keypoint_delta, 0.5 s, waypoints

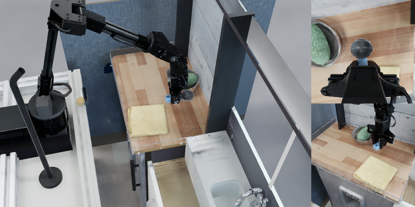R 52 765 709, 3 100 1, 5 1 -100, 20. Camera 814, 0 75 67, 100 0 0

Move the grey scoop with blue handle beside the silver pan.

R533507487497500484496499510
